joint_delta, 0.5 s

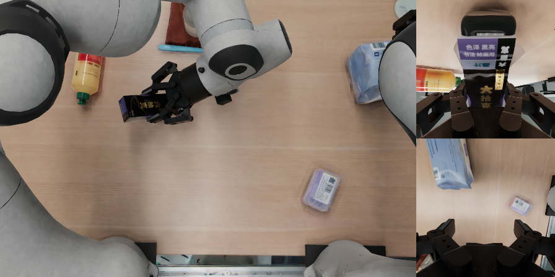R joints 0 -40 0 -153 1 113 44, 335 -244 308, 0 1 -100, -100 -2 0, 85. L joints -159 -48 125 -123 58 77 -47, 357 178 67, -26 82 -51, -95 -30 0, 48. Camera 121 37 900, 19 2 -98, 1 -100 -1

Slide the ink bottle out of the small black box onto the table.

L506495491500506494495499
